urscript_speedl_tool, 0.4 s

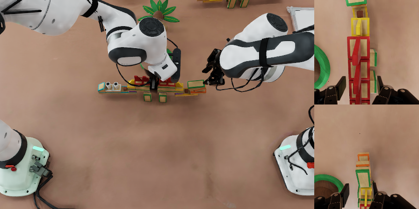R 167 883 495, -40 92 3, -1 3 -100, 46. L -24 942 497, 1 100 0, -7 0 -100, 59. Camera 1048, -2 92 40, 100 2 0

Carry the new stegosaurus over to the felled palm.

speedl(in_tool([0.000, 0.000, 0.000, 0.00, 0.00, 0.00]), a=5) # right
rq_move(125) # right
speedl(in_tool([0.000, 0.000, 0.000, 0.00, 0.00, 0.00]), a=5) # left
rq_move(245) # left
